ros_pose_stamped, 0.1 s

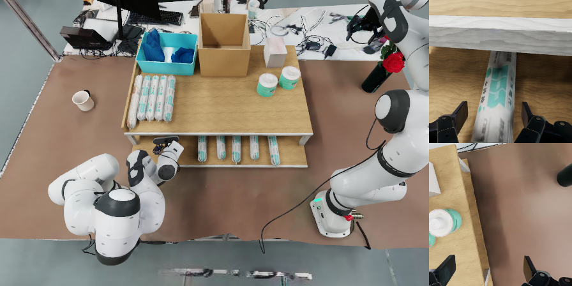R 601 -570 495, 6 4 -100, -19 -98 -5, 88. L 305 299 46, 71 17 -69, 17 -98 -6, 71. Camera -279 26 1223, 45 2 -89, 2 -100 -1
right_pose: {position: {x: 0.6011, y: -0.5696, z: 0.4948}, orientation: {x: -0.995, y: 0.096, z: -0.026, w: 0.023}}
right_gripper: {position: 0.0875}
left_pose: {position: {x: 0.3046, y: 0.2987, z: 0.0461}, orientation: {x: -0.916, y: -0.066, z: -0.391, w: 0.064}}
left_gripper: {position: 0.0708}

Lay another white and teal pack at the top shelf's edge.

left_pose: {position: {x: 0.3140, y: 0.2996, z: 0.0406}, orientation: {x: -0.918, y: -0.055, z: -0.389, w: 0.056}}
left_gripper: {position: 0.0706}
